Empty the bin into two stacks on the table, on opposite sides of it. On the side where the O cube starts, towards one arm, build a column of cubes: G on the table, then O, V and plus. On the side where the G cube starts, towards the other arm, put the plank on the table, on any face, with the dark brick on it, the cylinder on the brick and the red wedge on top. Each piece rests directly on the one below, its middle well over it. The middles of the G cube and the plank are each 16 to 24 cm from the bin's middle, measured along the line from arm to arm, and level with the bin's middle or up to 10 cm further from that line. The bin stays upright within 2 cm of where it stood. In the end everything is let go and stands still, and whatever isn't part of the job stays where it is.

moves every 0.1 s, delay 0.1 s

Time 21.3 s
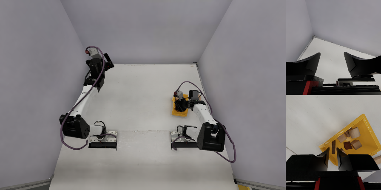C561 R569733348458581541571501570028 L429660404482519596595476522093

R502501506501503500500
R502499506501503500500
R502499504500503500500
R502499503500503500500
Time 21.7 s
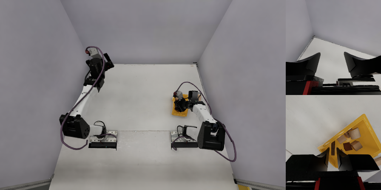C561 R569734349458581542571501570028 L429660404482519596595476522093

R501500502
R502499502
R502500501
R502504501
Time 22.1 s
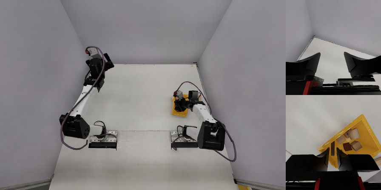C561 R569734349458580543572501569028 L429660404482520596595476522093

R502507501
R502507500
R502509499
R502509499
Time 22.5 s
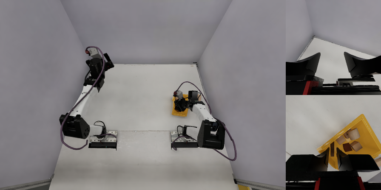C561 R569735350458580543573501569028 L429660404482520596595476522093

R502509499
R501510499
R501510499
R502509499
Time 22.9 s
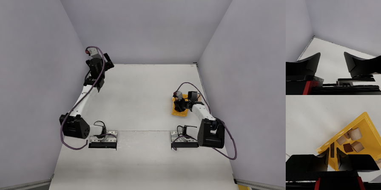C561 R569737350458580543573501568028 L429660404482520596595476522093

R502506499
R501503499
R501502499
R501503498
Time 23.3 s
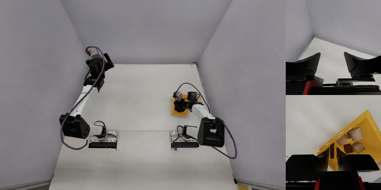C561 R569738350458580543573501568028 L429660404482520596595476522093

R501503498
R501502498
hold
hold
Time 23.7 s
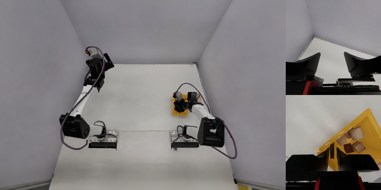C561 R569739350459580543573501568028 L429660404482520596595476522093

hold
hold
R500500499500500500479
R500500499500500500479
R500500499500500500486
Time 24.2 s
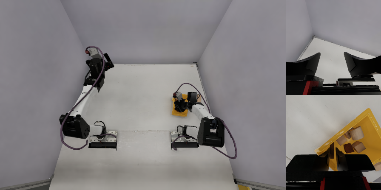C561 R570739349459581543573501568018 L429660404482520596595476522093

R500500500500500500492
R500500500500500500492
R500500500500500500492
R504483505502500500490
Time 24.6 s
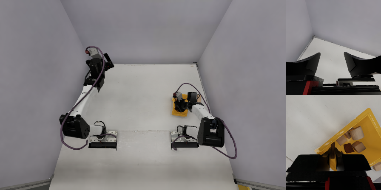C561 R570739349459581543573501568015 L429660404482520596595476522093

R507466510505500500490
R508448510505500500490
R509433512506500500490
R506427505503499500490
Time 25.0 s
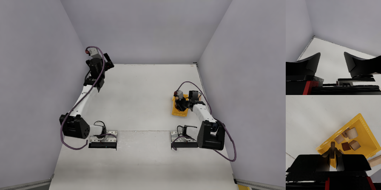C561 R571731351460580545574498568015 L429660404482520596595476522093

R502428495
R503435491495501503490
R508440491492503504490
R520464498492510504490
